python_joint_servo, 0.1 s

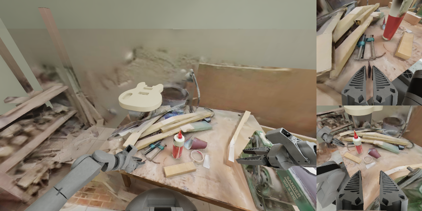R joints -154 -64 67 -122 50 -31 36, 225 -384 233, 48 39 -79, 63 -78 0, 71. L joints 82 36 16 -111 -8 44 -28, 321 131 20, 46 -45 -77, -70 -71 0, 26. Base. Camera -111 25 740, 84 0 -55, 0 -100 0
right.servo_j([-2.680, -1.109, 1.161, -2.135, 0.866, -0.540, 0.625])
right.gripper.move(0.071)
left.servo_j([1.426, 0.622, 0.272, -1.938, -0.140, 0.767, -0.494])
left.gripper.move(0.026)
base.move(0.000, 0.000, 0.000)

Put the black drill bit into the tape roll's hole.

left.servo_j([1.425, 0.621, 0.272, -1.938, -0.140, 0.767, -0.494])
left.gripper.move(0.001)
